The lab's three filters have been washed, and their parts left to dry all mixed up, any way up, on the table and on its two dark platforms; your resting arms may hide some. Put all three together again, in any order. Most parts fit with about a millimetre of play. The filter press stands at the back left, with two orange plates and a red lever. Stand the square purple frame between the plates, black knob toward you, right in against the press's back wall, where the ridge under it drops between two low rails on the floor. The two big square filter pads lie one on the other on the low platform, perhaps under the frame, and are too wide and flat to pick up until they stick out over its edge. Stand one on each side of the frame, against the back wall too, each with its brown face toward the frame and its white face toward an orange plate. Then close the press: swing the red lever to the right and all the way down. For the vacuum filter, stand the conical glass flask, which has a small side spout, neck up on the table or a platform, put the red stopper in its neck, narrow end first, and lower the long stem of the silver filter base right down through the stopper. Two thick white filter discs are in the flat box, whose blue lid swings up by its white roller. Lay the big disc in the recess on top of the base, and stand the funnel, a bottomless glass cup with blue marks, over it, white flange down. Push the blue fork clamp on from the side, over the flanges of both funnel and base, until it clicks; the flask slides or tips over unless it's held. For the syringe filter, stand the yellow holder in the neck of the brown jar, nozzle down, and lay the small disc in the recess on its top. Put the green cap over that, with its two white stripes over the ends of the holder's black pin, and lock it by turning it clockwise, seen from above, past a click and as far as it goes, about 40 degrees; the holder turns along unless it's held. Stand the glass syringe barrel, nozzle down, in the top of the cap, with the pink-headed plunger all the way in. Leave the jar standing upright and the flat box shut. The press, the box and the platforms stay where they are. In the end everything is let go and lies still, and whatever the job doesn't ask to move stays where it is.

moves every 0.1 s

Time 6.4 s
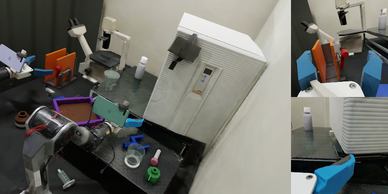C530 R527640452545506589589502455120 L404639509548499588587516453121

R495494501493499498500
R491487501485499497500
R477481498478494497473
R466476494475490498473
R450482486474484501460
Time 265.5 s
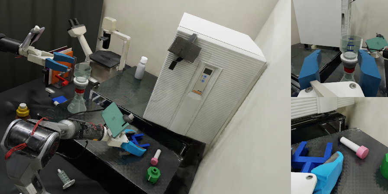C530 R542648416583536543546500411074 L451604458600501498498499400078

R479464519502484501490 L512528480501500487500
R464461530503474500490 L508535477502493484489
R453461537504467499490 L503537477503487483491
R445458535505464497490 L497534482502486487500
R441454532506464495490 L492524488502486491500
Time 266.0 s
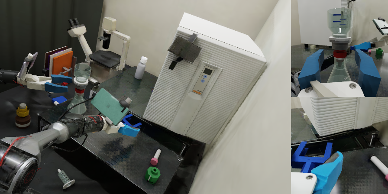C530 R526634428560533573576505435074 L454623450599486509509498400067

R437453524506465494490 L496508494502490494500
R434453517505465493490 L502500497502494496500
R429461506502466494490 L502494497502497497500
R424469498499466494490 L501496497
R421480490496467497490 L500499497
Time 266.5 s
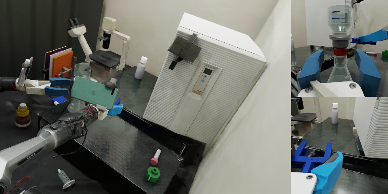C530 R498619433520528594598499479074 L455624449597481516516500401067

R420488486493469498490 L499500497
R426488489495472501490 L499500497
R433487492496476502490 L499500496
R453487502499484502490 L500500496
R470487510500491502490 L500499497
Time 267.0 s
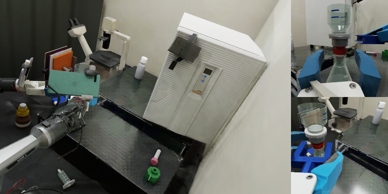C530 R472616430487535593599498515074 L455625448597482516516499401067

R484491516501496502490 L499498499
R495493519 L499498499
R501493514502502502490 L499498499
R504491509503503502490 L499498500
R503491505503503502490 L499498500
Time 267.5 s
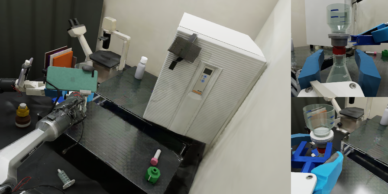C530 R468616434483537591598499518074 L455625448597482516516499401067

R503491504503502502490 L499498500
R503491504503502502490
R502492503502502501490
R502492503502501501490
R501494502
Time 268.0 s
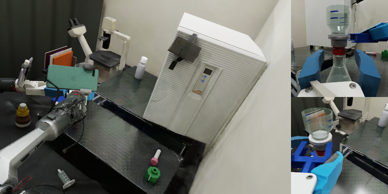C530 R468614435484535592599500517074 L455624448597481516516499401067

R500498501
hold
hold
R502499500 L510498502
R503499500501500499490 L519495503
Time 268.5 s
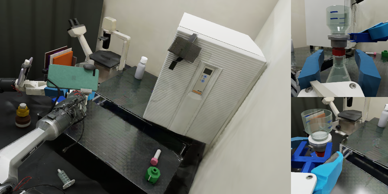C530 R469614435485534593599500516074 L455623448597480516516500401067

L518496503
L520500505
R498502499 L520503506
R499502499 L521502506
R499502499 L517503506
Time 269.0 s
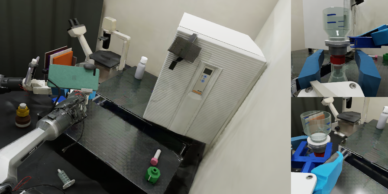C530 R470613435485534593599499516074 L462621449597480515516500401067

R498502499 L515503505
R498502499 L514504505
R498502499 L514504504
R498502499 L514504504
R499502499 L513504504
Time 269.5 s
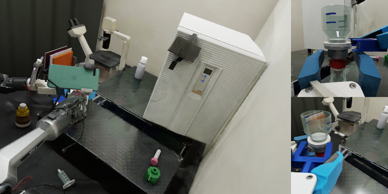C530 R469614435485534593599499517074 L466620449597480516516500401067

L513504504
L510504504
L508505503
L506505502499500501471
L506505502499500501471
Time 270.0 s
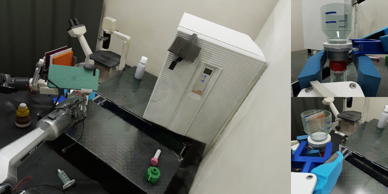C530 R469614435485534593599499517074 L467620450597480516516500401049

L505505502499500501485
L505505501500500501495
L504504501500500501495
L503504501500500501495
L503504501499500501460
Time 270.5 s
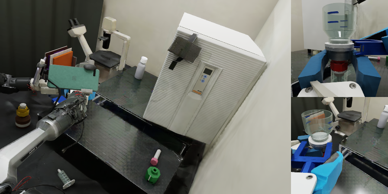C530 R469614435485534593599499517074 L468620450597480516516500401043

L502504500
L501504500
L501504500
L501504500
L500503500
L500503500
L500503500
L500503500
L500503500
L500503500
L500502500
L500502500
L500502500
L500502500
L500502500
L500502500
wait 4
R501500501
R502500501
R502500501
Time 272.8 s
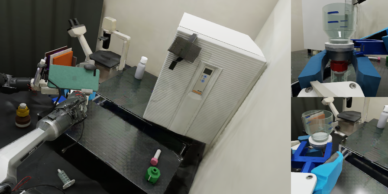C530 R470614435485534593599499517074 L469620450597480516516500401043

hold
R500500504
R500500506
R499500509
R500499511
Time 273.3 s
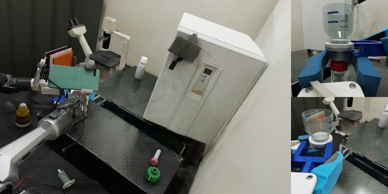C530 R469614436484534592598500517074 L469620450597480516516500401043

R502497512
R503497512
R503497512
R503497512
R503497509
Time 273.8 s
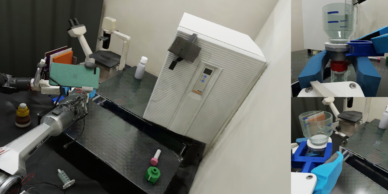C530 R469614439484534593599500517074 L469620450597480516516500401043

R503498506
R502498504
R502498504
R502498504
R502498504
R502498503
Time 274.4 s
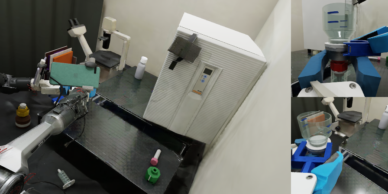C530 R469614440484534593599500517074 L469620450597480516516500401043

R502498501
R502498501
R501498500
hold
hold
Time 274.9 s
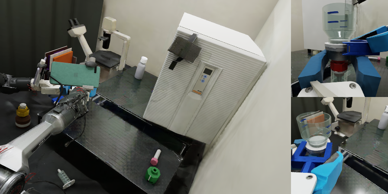C530 R469614441485534593599499517074 L469620450597480516516500401043

hold
R501498503500501501490 L501498494501502499490
R501498507 L502495487502504498490
R501498509 L503493481502505498490
R501498510501501500490 L503490475503507497490
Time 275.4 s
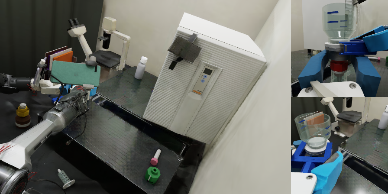C530 R469614442485535592599500517074 L469620450597480516516499401043

R502497511 L504487469503509496490
R502497512502502501490 L504485463504510495490
R502497513 L505483458504512494490
R503496513502502501490 L506480452505513493490
R503496514 L506480453505513493490
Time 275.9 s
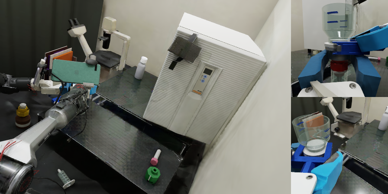C530 R468614445485534593599500516074 L469620451596479516517499401043

R504495516502503501490 L505481453505513493490
R504495517502503501490 L506481452505513493490
R505495518502503501490 L506481450505514494490
R506496515502503501490 L507481448506514494490
R506495512502503501490 L508482446506515494490
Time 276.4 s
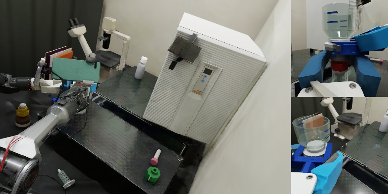C530 R467613448485534593599499517074 L468619453596479519519496402043

R507495510502504501490 L508482445507515494490
R507496510502504501490 L508482445507515494490
R504499504501502501490 L507485453507513496490
R501502498500500501490 L506489461506511497490
R502503498 L505491468505509498490
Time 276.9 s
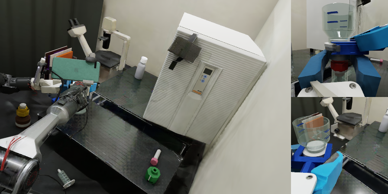C530 R467613448485534593599499516074 L468619453596479519518496402043

R500503499 L505493473505507498490
R500502500 L504495478504506499490
R500502501 L504495480504505499490
R500502501 L504496483504505499490
R500502501 L503497485504504500490
R500502501 L503498488503503500490
R500502501 L503499490503503501490
R500502501 L503500493503502501490
R500502501 L502501495503501501490
